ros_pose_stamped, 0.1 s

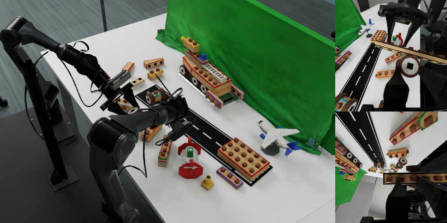R 259 -72 173, 9 70 -71, -98 -6 -18, 45. L 208 10 162, 32 -75 -58, -94 -33 -9, 51. Camera -192 -832 994, 41 62 -67, 84 -55 0
right_pose: {position: {x: 0.2589, y: -0.0718, z: 0.1730}, orientation: {x: -0.698, y: 0.607, z: 0.212, w: 0.314}}
right_gripper: {position: 0.0448}
left_pose: {position: {x: 0.2076, y: 0.0101, z: 0.1615}, orientation: {x: 0.711, y: -0.532, z: 0.396, w: 0.233}}
left_gripper: {position: 0.0508}

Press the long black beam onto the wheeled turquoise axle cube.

right_pose: {position: {x: 0.2589, y: -0.0715, z: 0.1728}, orientation: {x: -0.698, y: 0.608, z: 0.212, w: 0.314}}
right_gripper: {position: 0.0000}
left_pose: {position: {x: 0.2049, y: 0.0080, z: 0.1616}, orientation: {x: 0.709, y: -0.535, z: 0.394, w: 0.238}}
left_gripper: {position: 0.0099}
